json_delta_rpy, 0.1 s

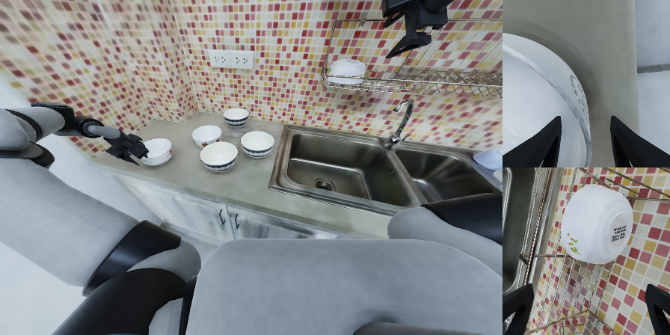R 608 -331 409, 69 7 -72, 72 6 69, 89. L 494 522 46, 15 -7 -99, -88 44 -16, 40. Base. Camera 65 61 438, 70 1 -71, 1 -100 0

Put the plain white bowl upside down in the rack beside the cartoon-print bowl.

{"right": {"grip": 1.00}, "left": {"position": {"x": 1.9, "y": -0.1, "z": 1.7}, "rotation": {"roll": 0.1, "pitch": -0.2, "yaw": 0.0}, "grip": 0.00}}
